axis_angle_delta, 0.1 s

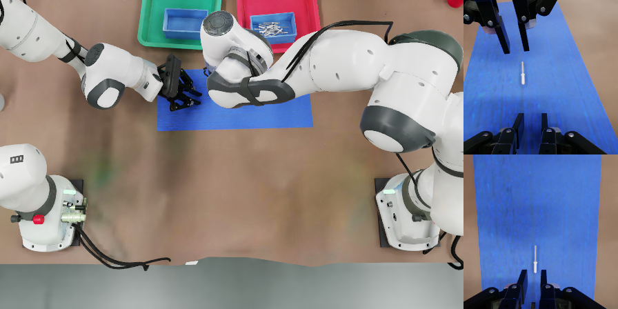R 324 17 74, -4 0 -100, -100 -4 4, 20. L 314 103 17, -7 -69 -72, -99 11 0, 24. Camera -158 -23 1257, 23 1 -97, 0 -100 -1

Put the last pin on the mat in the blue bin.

right position: 0.1 0.2 -3.1; rotation: 0.03 -0.80 -0.60 2.7; gripper: 2.0
left position: 0.0 0.1 -0.2; rotation: 0.77 0.57 0.29 0.5; gripper: 2.4
